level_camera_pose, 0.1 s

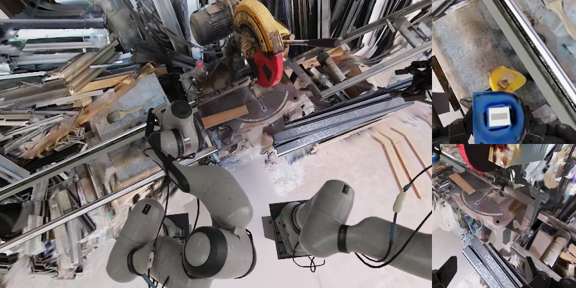R 622 809 473, -64 71 29, 41 0 91, 89. L -244 1061 356, -36 93 5, 7 -2 100, 64. Camera 1195, -1 96 29, 100 1 0
R655702368436571529541500591089 L439765339464593505507498600064

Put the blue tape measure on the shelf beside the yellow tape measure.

L428762334459591499490496599024
